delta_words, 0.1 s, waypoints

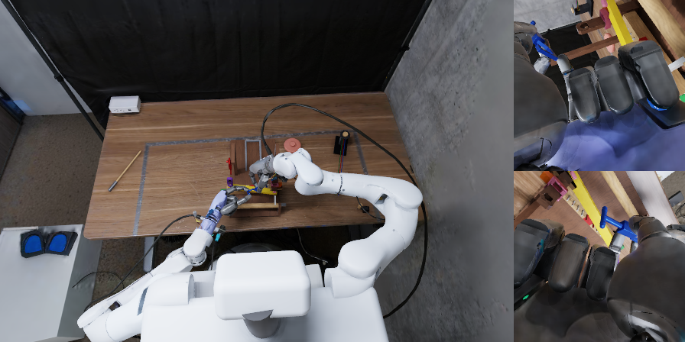R 6 1091 525, 6 94 -32, 26 -33 -91, 10, tips -55 -157 233, -54 -172 233, -27 -148 136, -6 -149 133, 15 -156 127. L -28 1100 510, 98 -1 22, -18 52 83, 33, tips -55 151 229, -54 192 229, -23 156 128, -5 159 123, 14 165 116. Camera 1304, 0 87 48, 100 0 0

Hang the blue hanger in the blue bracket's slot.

R right 0 tipaway 0 close 10t500500500m500500500 L left 1 down 2 near 1 tipaway 0 open 3t500500500i500500500r500500500
